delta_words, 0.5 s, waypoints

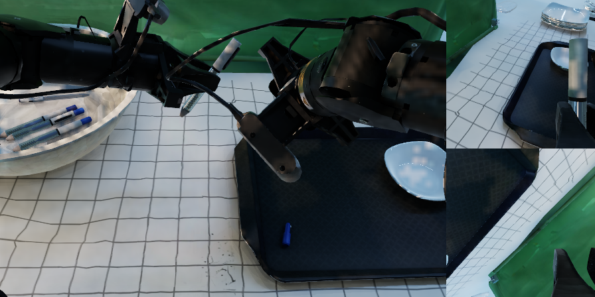R 100 310 373, -3 69 72, -69 -53 48, 22. L -13 299 402, 87 37 33, 39 -9 -92, 13. Camera 518, 2 74 67, 100 -3 0

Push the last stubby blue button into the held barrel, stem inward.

R right 7 down 55 near 40 tipnear 14 cw 12 tipleft 5 open 1 L right 0 close 13
